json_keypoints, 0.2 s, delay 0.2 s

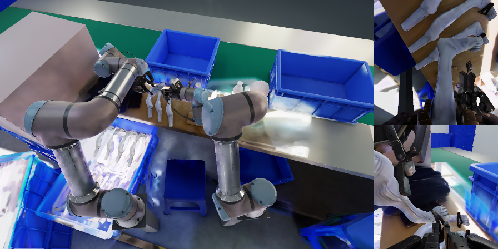R 630 110 170, 57 67 -48, 77 -64 2, 10. L 588 168 232, -28 -65 -71, 80 -57 20, 37. Camera -180 22 1066, 53 -3 -85, -7 -100 -1
{"right": {"points": [561.6, 29.9, 227.4, 618.0, 120.1, 169.8, 641.1, 100.9, 170.3]}, "left": {"points": [621.7, 245.1, 317.3, 610.7, 151.6, 237.7, 565.5, 183.7, 226.4]}}

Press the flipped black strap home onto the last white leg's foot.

{"right": {"points": [568.8, 46.3, 226.7, 625.9, 135.6, 168.8, 648.2, 117.2, 169.5]}, "left": {"points": [621.5, 245.0, 317.3, 603.9, 156.2, 236.0, 572.0, 178.9, 228.0]}}
